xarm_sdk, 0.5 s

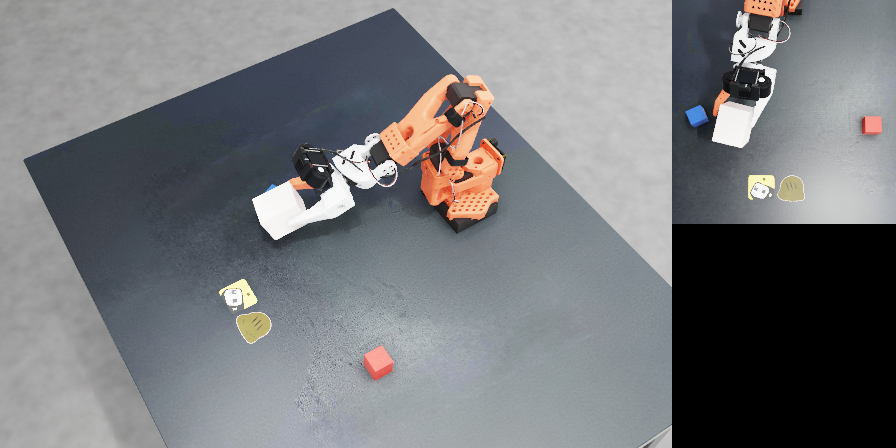R 256 -57 101, 86 -17 -47, 20 98 2, 53. Camera 571 583 1049, -31 -50 -81, -85 52 0
arm.set_servo_cartesian([255.8, -56.9, 100.8, 177.2, 61.7, 165.7])
arm.set_gripper_position(393)

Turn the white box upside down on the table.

arm.set_servo_cartesian([263.2, -21.3, 69.2, 176.1, 74.1, 172.4])
arm.set_gripper_position(92)
